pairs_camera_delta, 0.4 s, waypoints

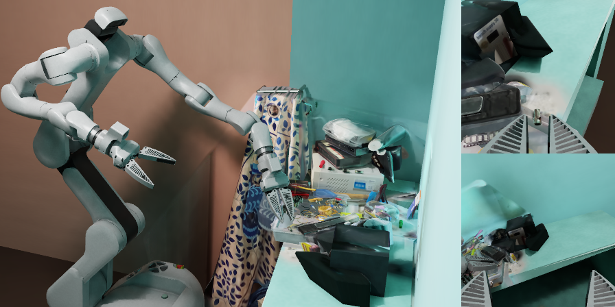R -219 63 1624, 87 47 -16, -43 55 -71, 119. L 194 225 1780, 26 89 -37, -96 22 -15, 25. Camera 916, 0 -94 -34

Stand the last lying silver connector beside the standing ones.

L: position x=+2 y=-1 z=-7 rotation rx=-0.8 ry=-0.3 rz=+0.2 grip=+1
